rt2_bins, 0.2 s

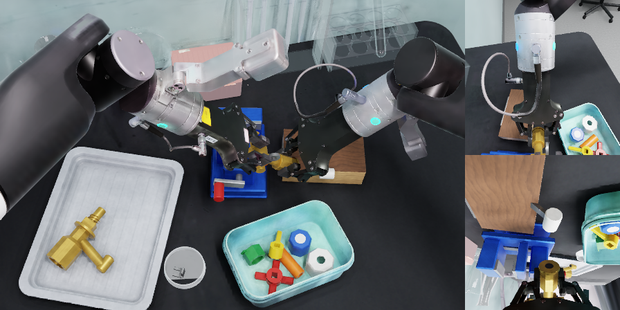R 536 -90 106, 8 61 -79, -100 6 -5, 23. L 521 -43 172, -1 -67 -74, -100 7 -4, 20. Camera 98 59 852, 52 -8 -85, -15 -99 0

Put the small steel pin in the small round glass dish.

0 128 128 128 128 128 128 220 129 120 119 132 129 127 183
